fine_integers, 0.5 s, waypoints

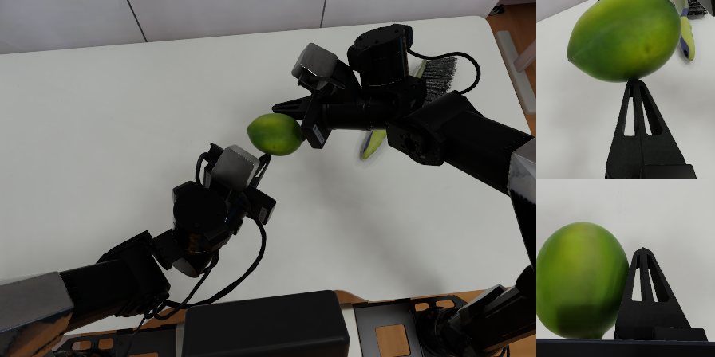R 356 -58 175, 37 79 -49, 89 -45 -6, 0. L 278 -25 161, 74 -60 -31, -63 -78 -1, 0. Camera 66 -7 673, 34 -4 -94, -11 -99 0
35621,-5828,17546,-19932,-11746,-11121,0,27850,-2523,16119,21375,-7724,15607,0

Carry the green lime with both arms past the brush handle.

34964,-11792,21546,-21409,-9915,-11932,0,28406,-6609,22119,19539,-9095,14875,0
